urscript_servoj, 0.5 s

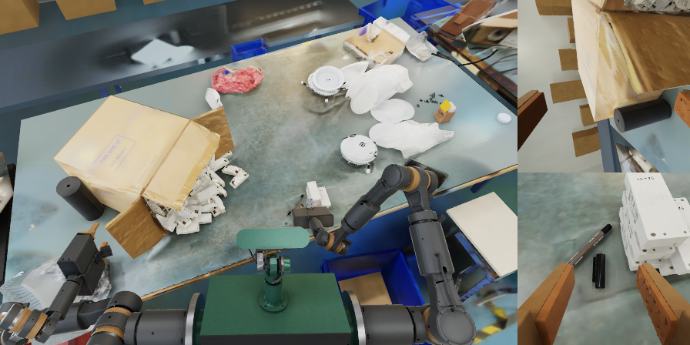R joints 40 92 118 112 24 -65 -29, 473 -156 94, 75 3 -66, 5 -100 1, 35. L joints -87 -11 -26 -144 76 -97 -134, 250 497 368, 94 0 -35, -35 1 -94, 72. Camera -121 19 1216, 57 1 -82, -1 -100 -2
servoj([0.7003, 1.6080, 2.0652, 1.9633, 0.4205, -1.1349, -0.5065]) # right
rq_move(132) # right
servoj([-1.5261, -0.1931, -0.4559, -2.5138, 1.3258, -1.6987, -2.3323]) # left
rq_move(0) # left

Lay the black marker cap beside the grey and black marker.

servoj([0.7741, 1.5887, 2.0969, 2.0238, 0.4530, -1.1332, -0.5274]) # right
rq_move(9) # right
